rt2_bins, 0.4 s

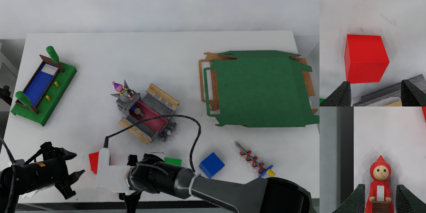R 128 102 52, 0 36 -93, 100 1 0, 30. L 179 228 107, 38 -34 -86, 85 50 17, 47. Camera 4 -3 850, 42 1 -91, 0 -100 -1

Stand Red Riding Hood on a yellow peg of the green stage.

0 168 117 151 129 129 97 195 115 105 121 127 126 95 126
